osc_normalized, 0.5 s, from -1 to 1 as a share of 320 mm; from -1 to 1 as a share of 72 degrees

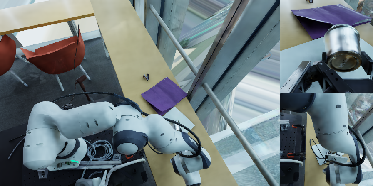R 620 -67 74, 23 89 -38, 97 -22 8, 60. Camera 290 -291 1107, 17 48 -86, 94 -33 0

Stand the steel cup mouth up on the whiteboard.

[0.000, -0.003, -0.015, 0.003, 0.000, 0.002, 0.40]
